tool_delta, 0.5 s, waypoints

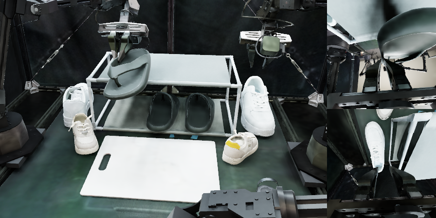R 313 364 977, -1 98 20, -99 -3 11, 35. L -136 317 894, -11 74 -66, 98 -5 -21, 7. Camera 582, 0 48 88, 100 -1 0

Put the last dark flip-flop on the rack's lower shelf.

R456464531500508501501 L491505520517502518493
